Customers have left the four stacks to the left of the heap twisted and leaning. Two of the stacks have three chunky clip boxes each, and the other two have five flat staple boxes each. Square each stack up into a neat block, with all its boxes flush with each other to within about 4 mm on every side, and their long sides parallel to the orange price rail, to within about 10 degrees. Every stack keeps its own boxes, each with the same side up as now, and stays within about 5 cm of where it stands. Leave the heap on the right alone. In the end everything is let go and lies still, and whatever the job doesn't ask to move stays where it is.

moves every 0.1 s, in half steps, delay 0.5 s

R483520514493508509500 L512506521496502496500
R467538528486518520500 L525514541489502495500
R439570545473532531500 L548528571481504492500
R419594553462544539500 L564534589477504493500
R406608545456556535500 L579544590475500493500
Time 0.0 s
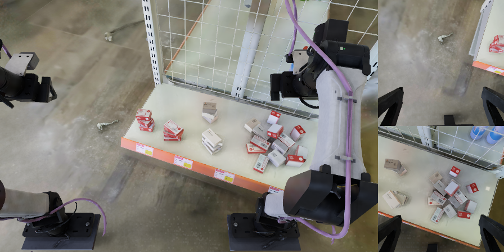C553 R571624368504585553600495501090 L391627370501588548600502495090

R401610535455564531500 L584550585475498495500
R398610520456570521500 L593562574473496497500
R398610509455572515500 L598568569474496499500
R399612495456574505500 L607580556472496503500
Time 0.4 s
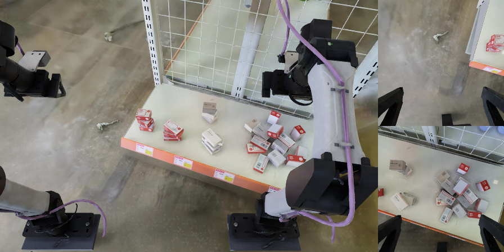C553 R564631372498589545600504495090 L396631378505591541600499490090

R400616485455576497500 L612586548472496505500
R408608470461572490500 L616596533473496509500
R419602463464568484500 L620602525473494511500
R445578462474558481500 L612604509475494513500
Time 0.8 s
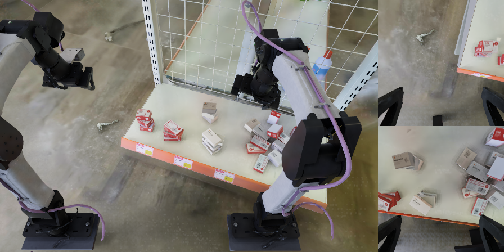C553 R545648378492597524594515470090 L412641393509596527599495486090

R464560468480548480500 L603602500478494515500
R489534477486534485500 L574580492481494514500
R506518481490522487500 L551558492487492512500
R512510485493512489500 L521528492493492509500
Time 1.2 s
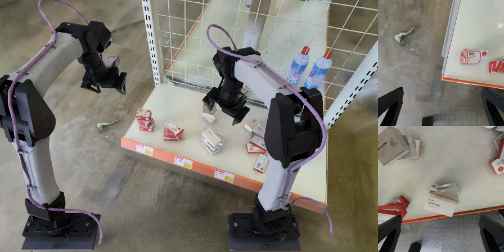C553 R526665377496600504581506442090 L433656402508599513598495483090

R512508485493508491500 L499510492495492509500
R512508485493504491500 L489500495497494506500
R512508485493502491500 L489500495497494506500
R512508483493502491500 L489502495497496506500
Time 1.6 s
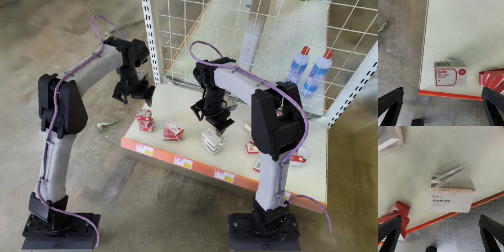C553 R517673374500600496568497427090 L451673403503600503598498481090

R514508482493502491500 L489502495497496506500
R514508482491502491500 L489502495494496505500
R514508482491500491500 L489502495494496505500
R514506482493500491500 L491502495494498505500
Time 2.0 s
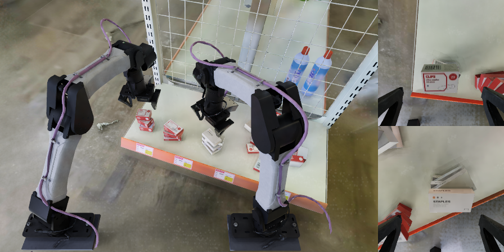C553 R517673374500600496565497424090 L454675403501600502598499482090

R514506482493500491500 L489506493494498505500
R514506482491500491500 L489506491494496505500
R514506482491500491500 L489508491495498507500
R514506482493500491500 L489508491494496505500
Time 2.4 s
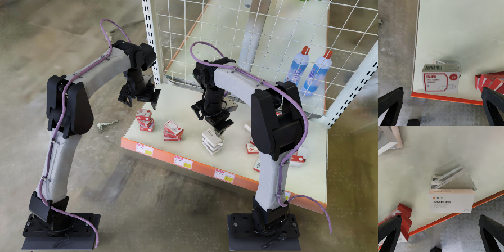C553 R516673374500600496565497424090 L454675403501600502598499483090

R514506482491500491500 L489508491494496505500
R514506482491500491500 L489508491495498507500
R514506482491500491500 L489508491494498505500
R514506482493500491500 L489508491494498505500
R514506482491500491500 L489508491494498505500
R512506483491500491500 L489508491494498505500
R512506483491500491500 L489508491494498505500
R512506483491500491500 L489508491494498505500
R512506483491500491500 L491506493494498505500
R512506483491500491500 L491506495494498505500
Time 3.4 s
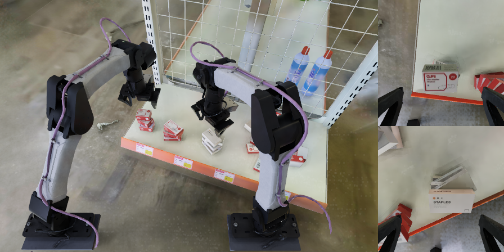C553 R517673374500600496565497424090 L454674403501600503599499483090

R512506483491500491500 L494504497
R508504485493500493500 L496504500
R505500489496500496500
R501498494 L500498504
R500498496 L501498506
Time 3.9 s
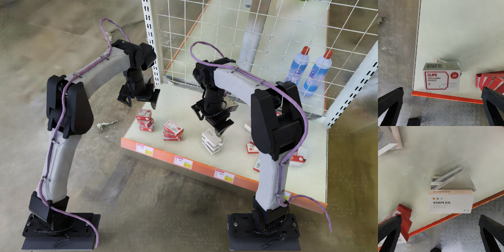C553 R517673374501600496565497424090 L453674402500600501599500483090

L501498506
L501498506
L501498506
L501498506
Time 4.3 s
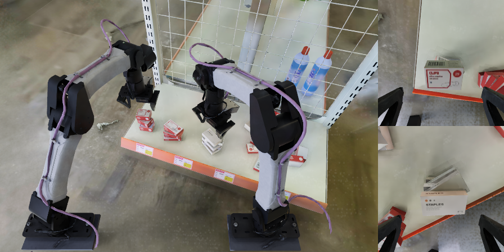C553 R518674372504600493565492424090 L453675401499600499599501483090

R498522500502500500500 L507522509504502500500
R498546502504500502500 L512546515506504497500
R498560502506500501500 L509560511506504499500
R497558508508500503500 L509554511506504497500
R495534513509500505500 L509528511506504497484
R497518510506500503500 L509506509506504497484
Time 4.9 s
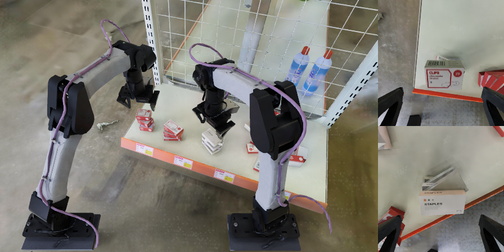C553 R518674372504600492565492424090 L453675401499600499599501483090

R497508508504500502472 L509496509506504497465
R499506506504500502472 L509496505504504498473
R499506506504500502485 L507496505504504500486
R498506504 L506496503
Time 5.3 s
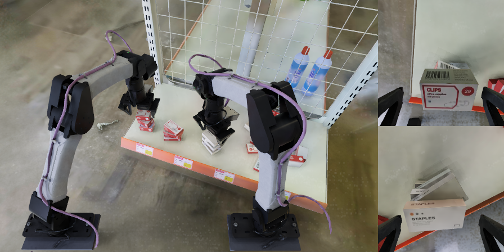C553 R519681369505599491565490424090 L452685400497600497599502483086

R498504504 L506496503
R498506504 L507496505
R504490502498484500506 L506482497500524500500
R508476497494468501500 L505468489498544502500
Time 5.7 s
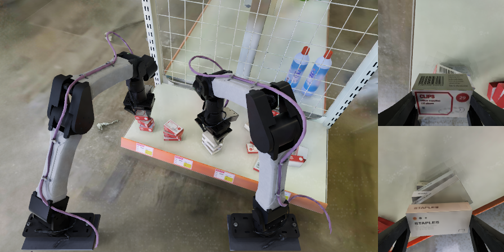C553 R519682370504600492565491424067 L452685401498600498599502483049

R511476505496444502500 L509474489498578500500
R510482515501424506500 L513484492500602500500
R514498519501406508500 L514500496502578498500
R516506518501392510500 L514508496502544498500
R516514516503424508500 L510506497502518498540
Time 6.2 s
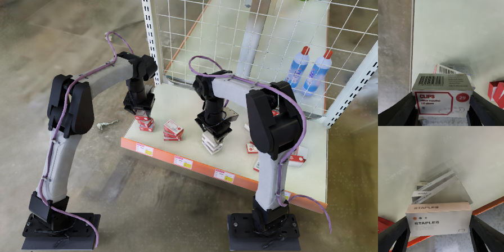C553 R519682370505600492566491426067 L452685401498600497598502479048

R509522511505458506500 L508500499502506498540
R505520507504484504524 L515516510507504495522
R503510508504498504524 L518540518511504493500
R498516518509500505514 L513536511507504495486
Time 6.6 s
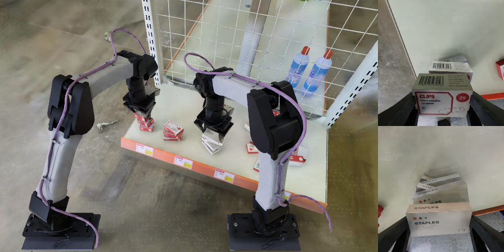C553 R521680370505600492588492453067 L452684400496600497585501447048

R495530523513500507500 L511516505504504498485
R498528514511500505500 L513496509506504497465
R501518508506500503500 L513494505504504498473
R501506510504500504473 L511494505504504498486
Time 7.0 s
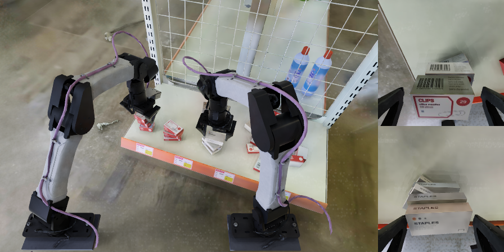C553 R524682371505600492596493473082 L452687399496600496583501444089

R499502512504500504473 L511494505
R499502510504500504485 L511494505
R499502510 L511494505
R501502510 L511494505504502498506
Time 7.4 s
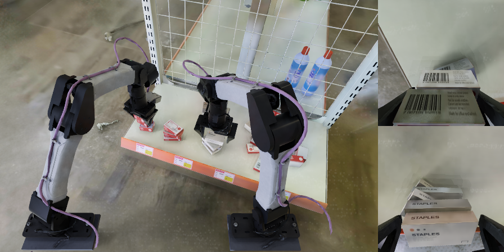C553 R524686371505600493596494473089 L451691399496600496583501444057

R501502510 L511494505
R500488504502516500506 L510480497500484500500
R500474498498532498500 L507466491498464502500
R492474503502556498500 L513472492500434502500
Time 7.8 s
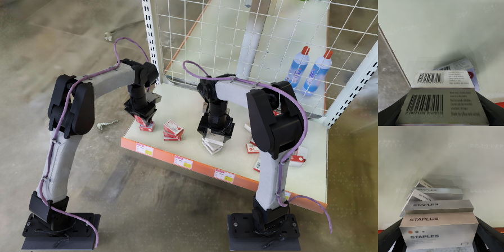C553 R524686371505600494596494473067 L452691399496600496583501444052

R485478510506576497500 L515484494502410502500
R479494510510594499500 L511502495502432500500
R477504509510608499500 L506512495500462500500
R483512508510576501500 L502510496500486500539
R491520507508540503500 L502504496500496500539
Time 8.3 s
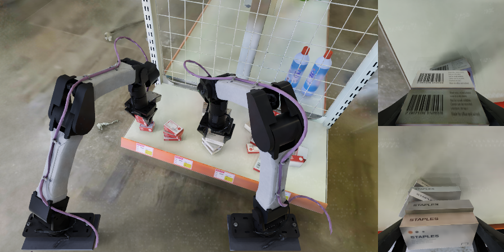C553 R524685370505600492594492466067 L453690398496600496587502451052

R496516502504514504524 L507524507506500497522
R496508504504502504523 L512546515509500493500
R492514515509500505514 L507540505506500495485
R490530519513500509500 L504522500502500498485
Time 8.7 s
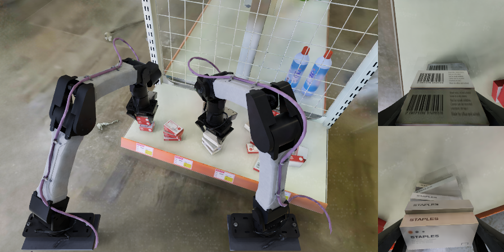C553 R520684370505600493572491431067 L454690397496600495597503477060

R493528511509500505500 L504504502502500498465
R496518504504500504500 L504500500502500500473
R495504509504500504500 L502500500500500500486
R495504507
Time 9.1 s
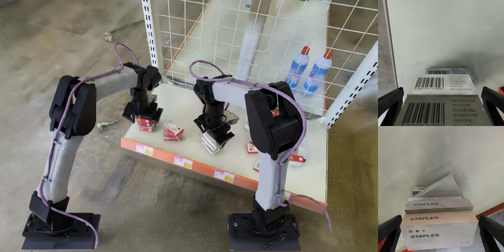C553 R519686370505600493564492423089 L454695397496600496597503478086

R495504507
R497504506
R497504506 L502498498500500500506
R497504506
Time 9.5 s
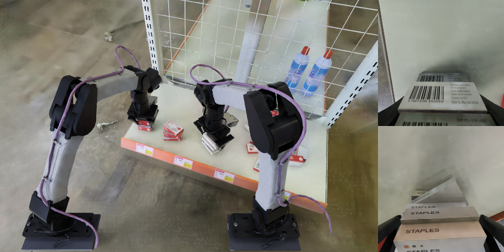C553 R519689370504600495564493423089 L454696397497600497597502478052

R497504506
R497504506
R496504504
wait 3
R500500498500500502473
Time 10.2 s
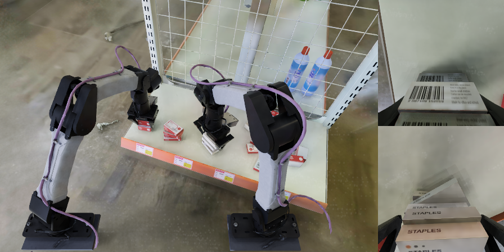C553 R519689370503600495564494423089 L454696397497600497597502478052

R500500498500500502473
R500500498500500502485
R498498500
hold
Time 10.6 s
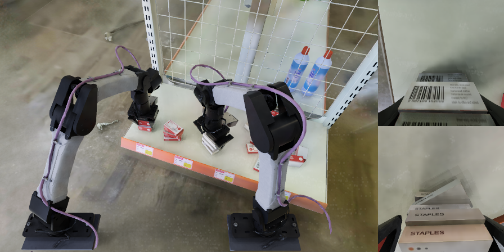C553 R519690371503600496564495423089 L454696397497600497597502477052

hold
R504484498496486500506 L498490498498506500500
R509468493492470499500 L498480498498514500500
R508470501494448501500 L503484506502528498500
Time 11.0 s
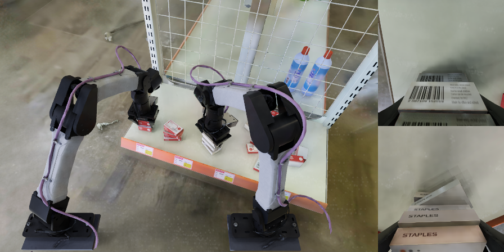C553 R519690370503600496564495423067 L454696397497600497597502477052

R507472511498432504500 L508488517507540495500
R508486517503414506500 L510494519507532495500
R510496519503402506500 L508500517507520495500
R508504515505430506500 L508498515506508495539
R503512510504462504500 L506496513506502497539
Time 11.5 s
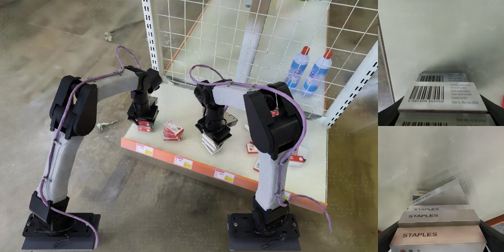C553 R520689370504600495569494428067 L454696396496600495597503475052

R502510504502486502524 L505496511506500497522
R502502504502498502524 L505496509
R498512514509500505514 L505496509
R496526519513500507500 L503496510
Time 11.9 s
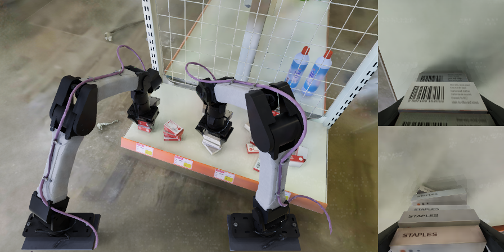C553 R523688371503600496591495459067 L454696397496600496593502464060

R497524510509500505500 L503496508
R501510506504500504500 L503496508
R499498508504500502473 L503496508
R501496506502500502473 L503494510
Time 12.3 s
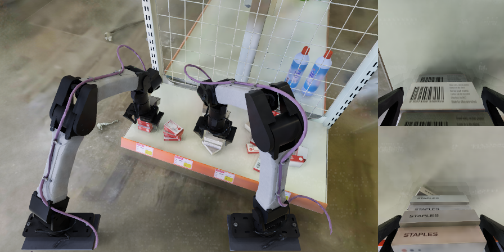C553 R524690372503600497594496467089 L454697397497600497593502464089

R500496504502500502485 L503494508
R500496504 L503494508
R500496504 L503494508
R500496504 L503494508
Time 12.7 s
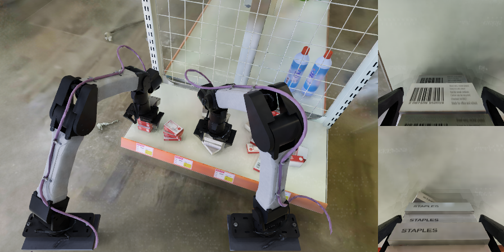C553 R524694371502600499595498467083 L454697397497600497593502464089

R502482498496516498506 L503494508
R501468490492532497500 L503494508
R496468496494558497500 L503494506
R489474505500576500500 L502494504
R483488508504596502500 L500494504
R478498504506608501500 L500494504
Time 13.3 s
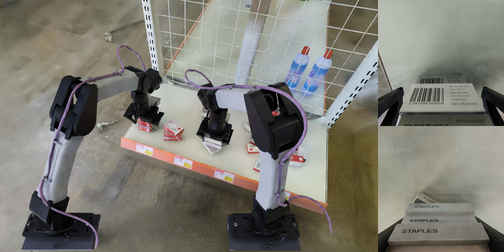C553 R524694372502600499594498467067 L454697397497600497593502464089

R482506502506576503500 L500494504
R488516501506540503500 L500494504
R496512500502514502524 L500494504
R496500502502502502524 L500494504
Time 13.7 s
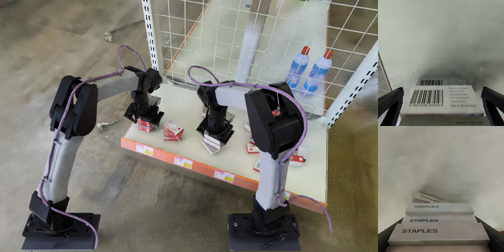C553 R522691371503600497583496444067 L455697398497600498593502464089

R490508515509498505514 L502494502
R486524522515498508500 L500494504
R491524511511498507500 L500494502
R498514500504500504500 L500494502
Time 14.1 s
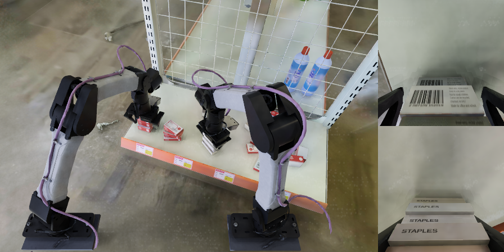C553 R519693370502600497560496420071 L455697398497600498593502464089

R496500502 L502494502
R496496504 L500494502
R496496502 L500496502
R496496502 L500494502
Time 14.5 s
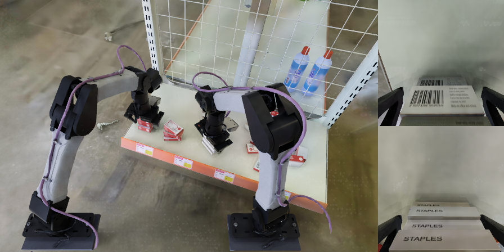C553 R519696371501600500559500419089 L455697398497600498593502464089

R496496500 L500496502
R496496500 L500496502
R496496500 L500494502
R496496500 L500496502
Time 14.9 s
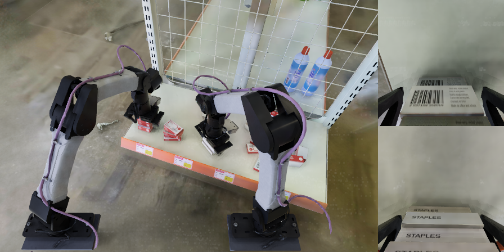C553 R519698371500600501559501419089 L455697398497600498593502464089

R496496500 L500496502
R498496500 L500494502
R498496500 L500494502
R498496502 L500496502
R498496502 L500496502
R498496502 L500496502
R498496502 L500496502
R498496502 L500496502
R498496502 L500496502
R498496502 L500496502
R498496502 L502496500
R498496502
R498496502
R498496502
R498496502
R500496502
R500496502
R500496502500500500473
R500496502500500500473
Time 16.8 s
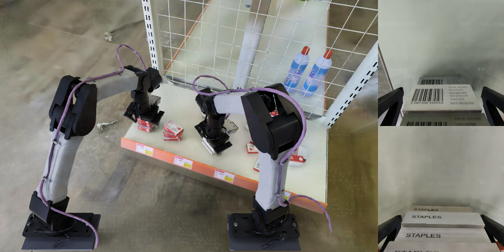C553 R519698370500600501559501419089 L455696398498600499593502464089

R500496502500498500485
R500496502
R500496502
R500496502
R502486498496482498506 L498484496496500502500
R505478493491466495500 L495470491492500503500
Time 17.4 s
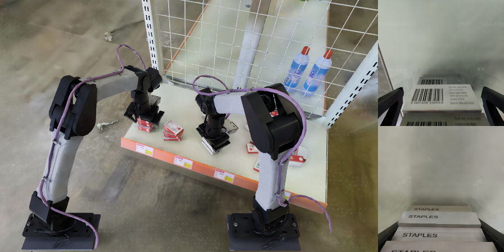C553 R519698370500600501559501419067 L455696398498600499593502464089

R502478498496442496500 L492436487491500505500
R500484502500422498500 L490410481487500506500
R500496502502402498500 L490404483491460505500
R500502502502388498500 L490410485493422505500
R502508502504422500500 L492446485494380503500
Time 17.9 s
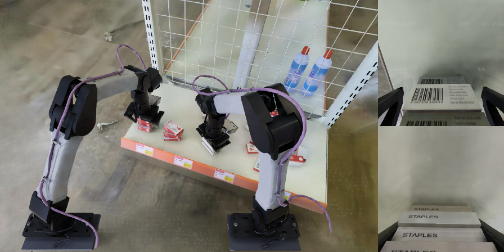C553 R519697370500600500562500422066 L455695398497600499593502464089

R502514500504458500500 L495474493496352502500
R502512500502486500524 L495500493494336501500
R502504500502498500524 L498510496496328500500
R504486496496500496514 L502540504498324498500
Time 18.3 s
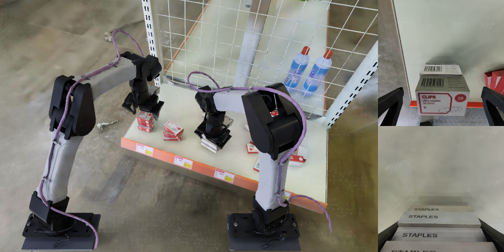C553 R520695370501600500586500449066 L456682399498600499596502471089

R507470487489500493500 L505570509500320496500
R510432481481500490500 L503584506500372498500
R513404476474500487500 L503578506502424498500
R514400478477462491500 L500550504500462498485
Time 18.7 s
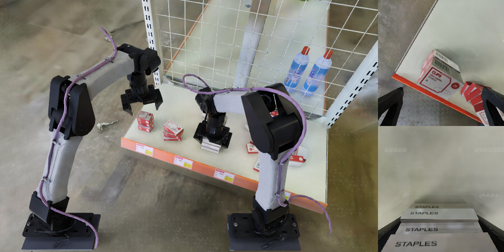C553 R522697370501600501595500470082 L456677398499600498593502535089

R513408476477422495500 L498528498498480500485
R512446481484380500500 L498514496496488500460
R509474489489354505500 L495512493494494503460
R507500493493338507500 L493512491494496503473
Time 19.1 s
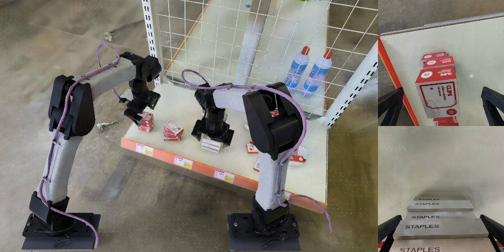C553 R521691371502600497595497470089 L457685398500600497546503589089

R504508498495330511500 L493512493494496503492
R499536506501326510500 L495512493494496503494
R496562515509324511500 L495512493494496503495
R497574512511376509500 L493512493494496503525
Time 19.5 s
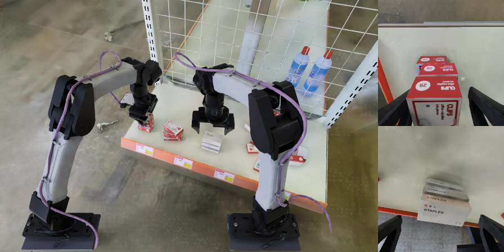C553 R522677372504600494600497506089 L458689399501600498537501593049

R495568513513426509500 L495512493494496503525
R497540510509464505485 L493512491494496503515
R500522504504482502485 L493512493494496503500
R502508502502492500460 L495512493494498503500
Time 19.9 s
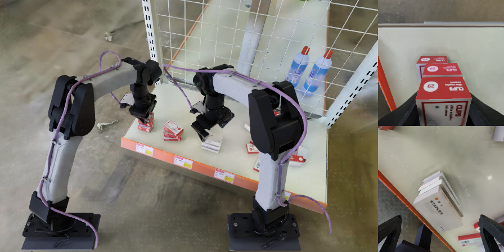C553 R524680375503600495566502575089 L458689399501600498536501593038

R504508498500496500460 L495512493494498503500
R504508496498498498473 L493512493494498503500
R504506496498498500492 L493512493494498503500
R504506496498498498495 L495512493494498503500
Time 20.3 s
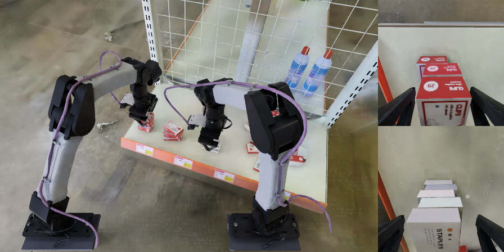C553 R524689377501600499532501595079 L458689399501600498536501593062

R504506496 L495512493494498503500
R504506496 L493512493494498503500
R504506496498500500526 L495512493494498503500
R504506496498500500526 L493512493494498503500
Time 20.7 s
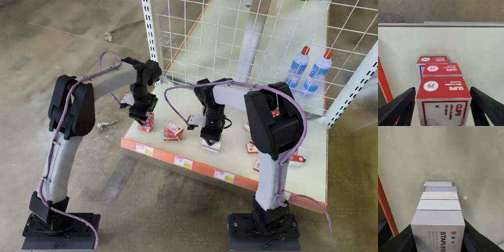C553 R524689377501600499529500596036 L458689399501600498536501593062

R504506496498500498516 L495512491494498503500
R504506496 L495512491494498503500
R504506496 L493512491494498503500
R504506496 L493512493494498503500
R499528506506500503520 L498530496498498500521
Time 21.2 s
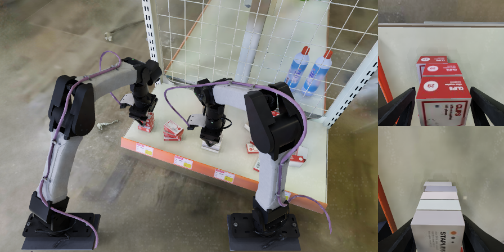C553 R524689377501600499529500596054 L458689399501600498536501593062

R494550515515500508520 L500548502502498498521
R497552506511500507507 L496554496498498500506
R500540502509500505500 L495544494
R497518508506500503460 L498528496498498500460
R497510506504500504460 L495522494496498500460
